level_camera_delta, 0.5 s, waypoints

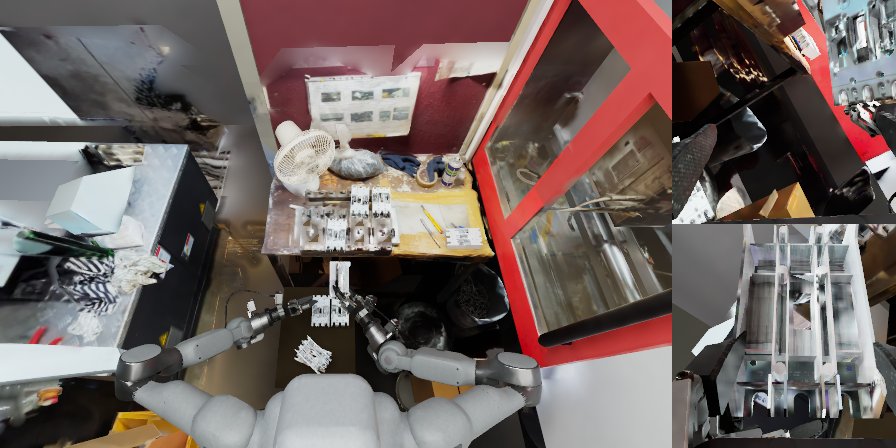R -11 1141 376, -59 9 80, 53 79 30, 74. L -106 1218 353, 92 8 39, 25 -87 -41, 96. Camera 1229, -2 87 49, 100 2 0

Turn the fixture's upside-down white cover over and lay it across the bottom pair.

R475614460515493547460 L480548495504512461501
